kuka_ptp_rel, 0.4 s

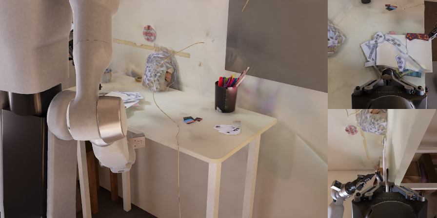R joints -105 69 13 91 85 -12 -43, 277 -71 20, 81 59 0, 0 0 -100, 6. L joints 25 -39 28 -88 -19 19 63, 449 96 73, -2 -64 -76, -100 4 0, 0. Camera -837 -779 596, 84 38 -39, 41 -91 0

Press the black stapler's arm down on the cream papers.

R: PTP_REL {A1 0.38, A2 0.18, A3 -0.15, A4 -0.80, A5 -0.13, A6 0.08, A7 -0.36}
R: GRIP(0.0)
L: PTP_REL {A1 0.82, A2 -0.98, A3 0.55, A4 0.95, A5 0.55, A6 -0.76, A7 -1.07}
